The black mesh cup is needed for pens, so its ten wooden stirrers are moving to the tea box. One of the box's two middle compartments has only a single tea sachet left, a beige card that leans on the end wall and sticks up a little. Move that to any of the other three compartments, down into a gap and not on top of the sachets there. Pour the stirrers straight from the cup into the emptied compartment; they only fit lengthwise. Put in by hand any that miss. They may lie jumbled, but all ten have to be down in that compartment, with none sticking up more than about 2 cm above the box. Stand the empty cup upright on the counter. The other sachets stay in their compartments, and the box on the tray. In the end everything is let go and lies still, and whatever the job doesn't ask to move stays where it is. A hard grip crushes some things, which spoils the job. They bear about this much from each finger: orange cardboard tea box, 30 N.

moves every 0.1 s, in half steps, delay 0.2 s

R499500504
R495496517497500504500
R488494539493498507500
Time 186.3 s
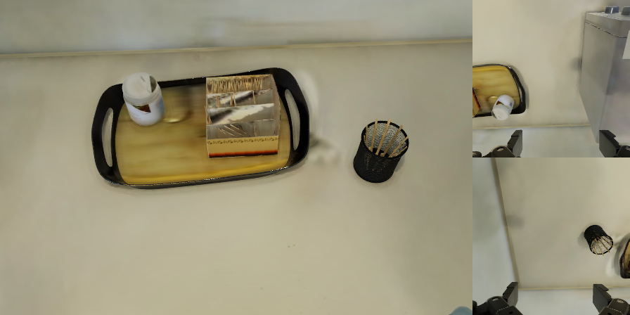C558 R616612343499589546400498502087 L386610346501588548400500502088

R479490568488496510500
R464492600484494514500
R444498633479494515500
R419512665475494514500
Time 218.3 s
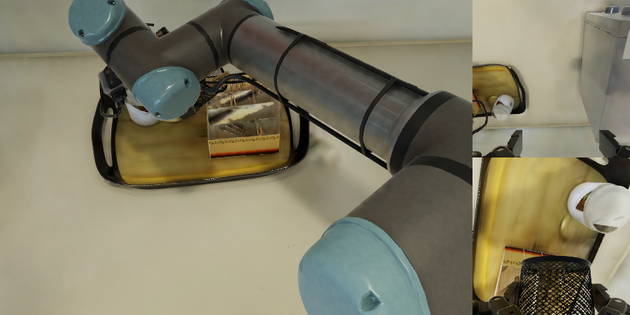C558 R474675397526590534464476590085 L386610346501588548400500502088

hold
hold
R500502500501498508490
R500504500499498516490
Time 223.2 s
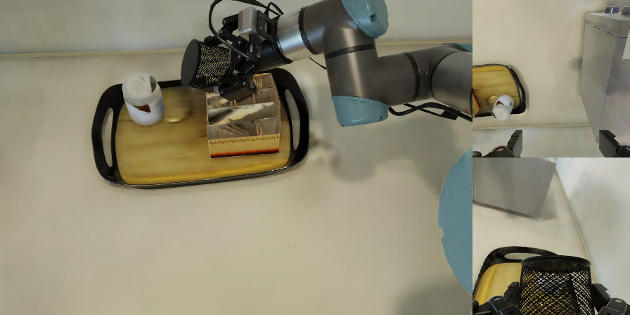C558 R482659398422559521503470595085 L386610346501588548400500502088

R530446491510500435490
R530446491509498433490
R530444493509498433490
R530444493509498433490
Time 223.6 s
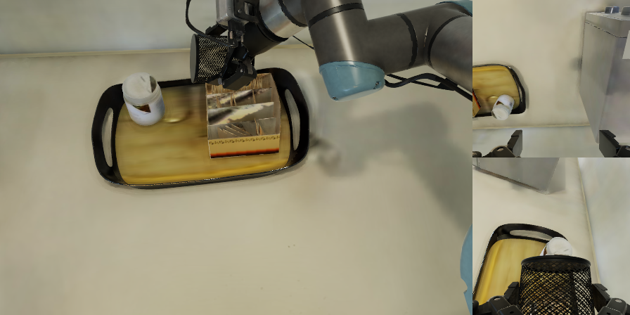C558 R485654397441577523494467594085 L386610346501588548400500502088

R530444493511498433490
R530442493510500435490
R532442493510500435490
R531446495510500435490
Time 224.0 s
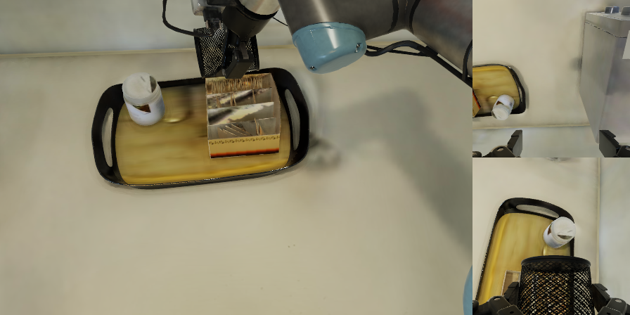C558 R489648396464590526484467593085 L386610346501588548400500502088

R529448495508500435490
R527450494508498438490
R525452496507498440490
R519464497507500457490
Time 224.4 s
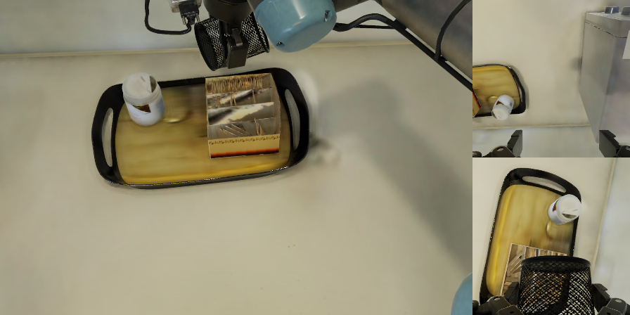C558 R492642395486595529476468592085 L386610346501588548400500502088

R512474498505500470490
R508486499503500484490
R504492499501500492490
R502496500
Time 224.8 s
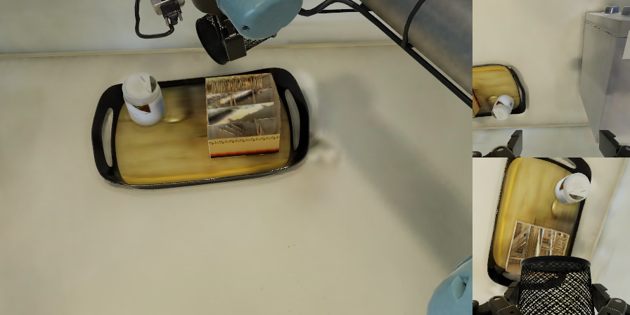C558 R494637395507595532469472591085 L386610346501588548400500502088

hold
hold
hold
hold
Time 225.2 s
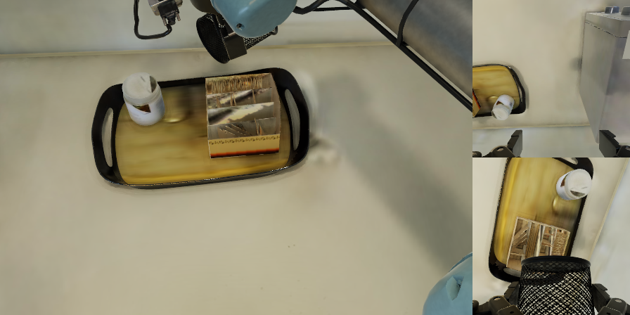C558 R495636395510594532468472591085 L386610346501588548400500502088

hold
R504506503
R510520512503498496490
R523542524507494491490
R541572537511492483490
R561598548514488474490
R581622553517486466490
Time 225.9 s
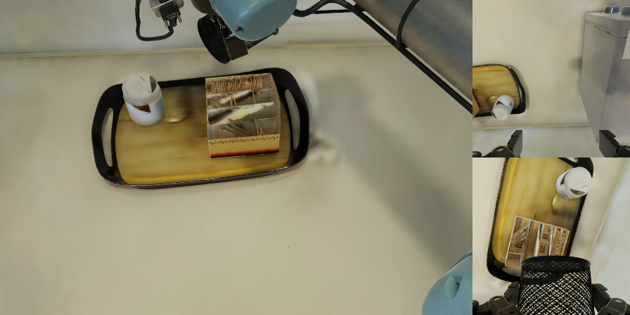C558 R496638396511594534467472590085 L386610346501588548400500502088

R601642554520486461490
R620656547522484453490
R638662534522484449490
R657662517521486443490
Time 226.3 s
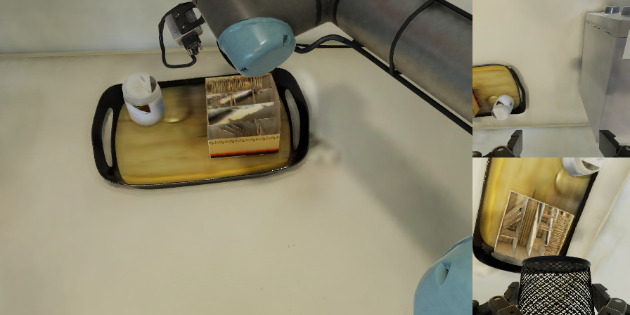C558 R502649401519590540460470587085 L386610346501588548400500502088

R671656495520486440490
R683644472518488438490
R689630447516490436490
R690610425514494435490
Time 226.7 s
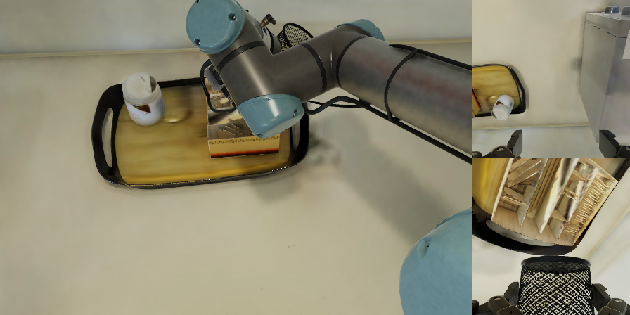C558 R521671406537578551447473580085 L386610346501588548400500502088

R689590406512496437490
R681570393509500441490
R668552385507502444490
R652536386504504450490
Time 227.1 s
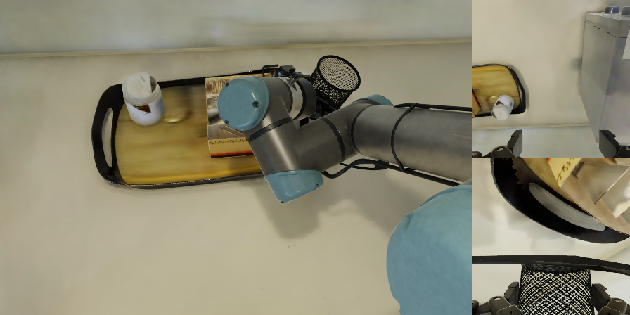C558 R544685399553563557438483577085 L386610346501588548400500502088

R630522393503504458490
R606512407501504466490
R578506429500502476490
R550502453501502484490
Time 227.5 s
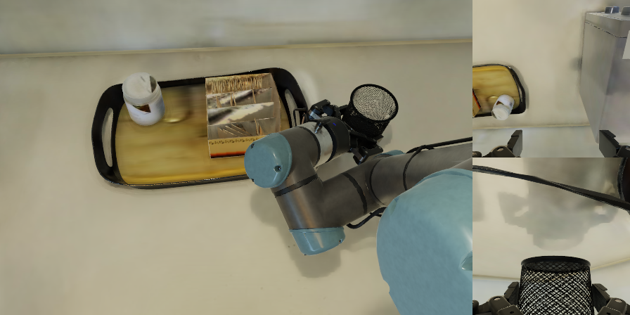C558 R560690387565550558436493577085 L386610346501588548400500502088

R531502472500502490490
R517500484
R509500491
R505500495
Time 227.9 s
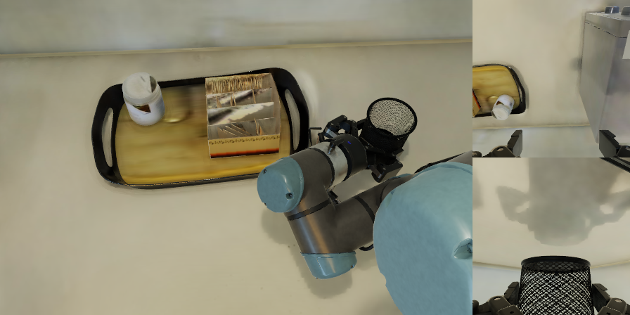C558 R569690379570543557437499577085 L386610346501588548400500502088

R505502497
hold
hold
R500512500
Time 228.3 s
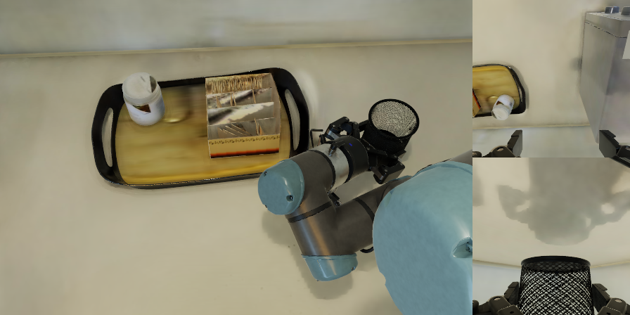C558 R570690378571542557437500578085 L386610346501588548400500502088

R500524500
R498534500
R498538500
R498538502
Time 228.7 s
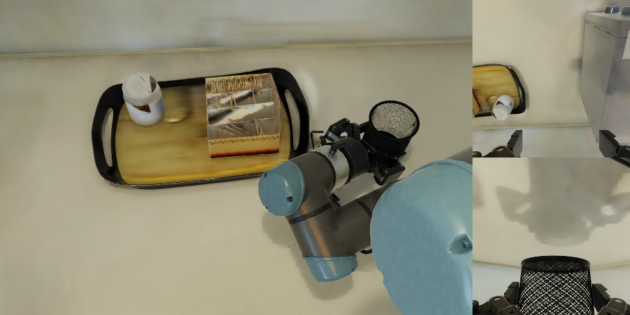C558 R570692378571542557437500578085 L386610346501588548400500502088

R498536502
R498532502
R498528502
R498526502
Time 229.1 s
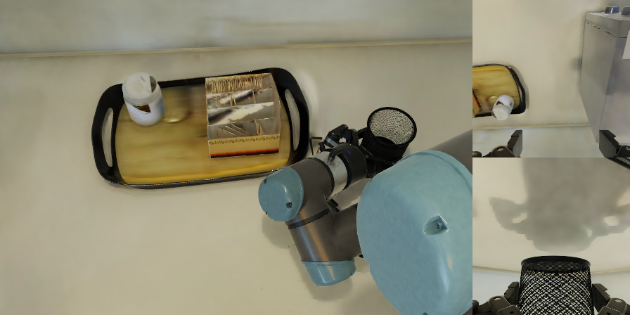C558 R570696378571542557437501578085 L386610346501588548400500502088

R497524504
R497522504
R497520504
R497518504
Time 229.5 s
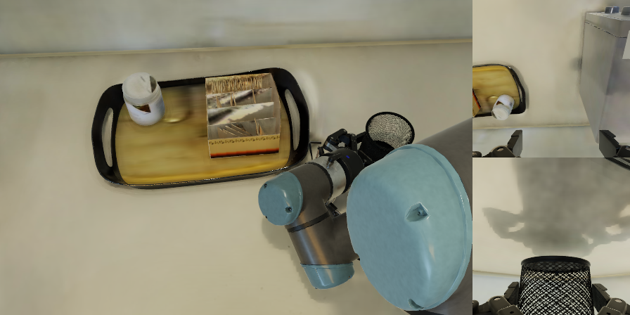C558 R570700378571542557437501578085 L386610346501588548400500502088

R498516502
R498514502
R498514502
R497512504
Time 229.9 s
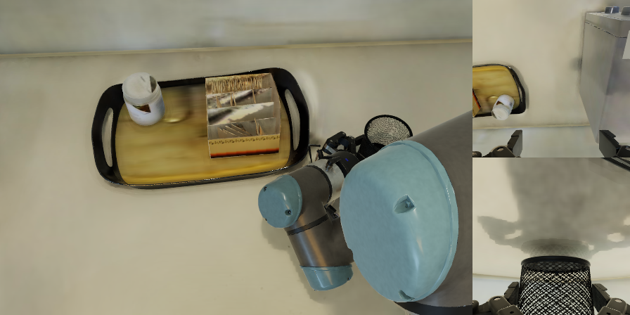C558 R570702378571542557437501578085 L386610346501588548400500502088

R497510504
R497510504
R497508504
R497508504
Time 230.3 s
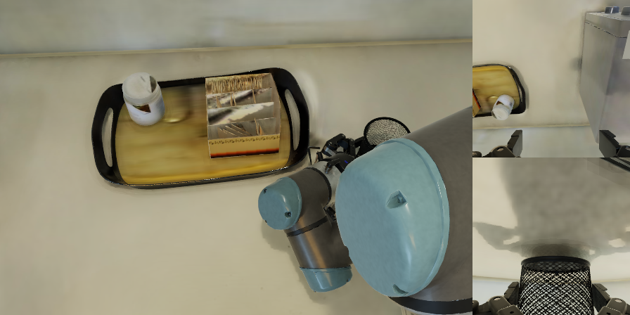C558 R570704378571542557437501578085 L386610346501588548400500502088

R497508504
R498508502
R498508502
R498506502
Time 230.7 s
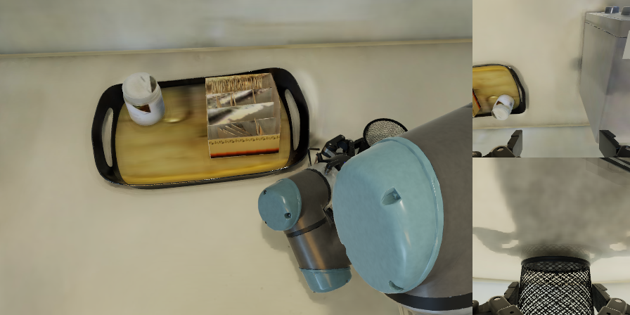C558 R570705378571542557437501578085 L386610346501588548400500502088

R498506502
R497506504
R497508504
R497506504
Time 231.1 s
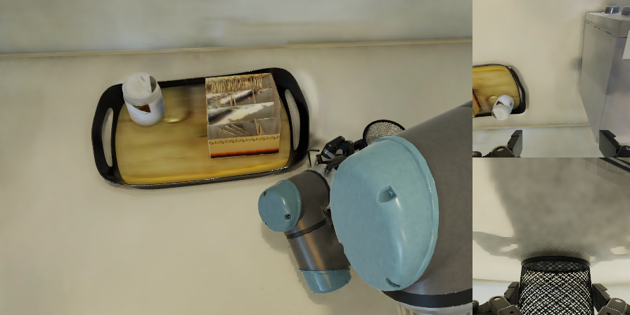C558 R570706378571542557437501578085 L386610346501588548400500502088

R497504504
R497502504
hold
hold
